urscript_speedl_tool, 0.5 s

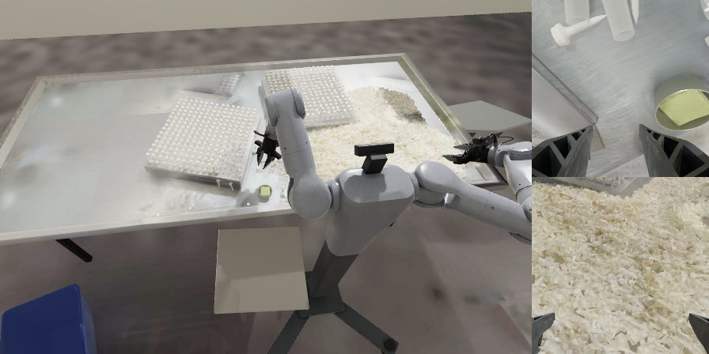R 801 900 817, -48 59 65, 80 -1 59, 82. L -14 1007 817, -34 88 -34, 74 2 -67, 29. Camera 1103, 1 80 60, 100 -1 0

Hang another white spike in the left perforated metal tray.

speedl(in_tool([0.000, 0.000, 0.000, 0.00, 0.00, 0.00]), a=5) # right
rq_move(1) # right
speedl(in_tool([0.045, 0.137, -0.001, -0.17, 0.14, -0.34]), a=5) # left
rq_move(162) # left
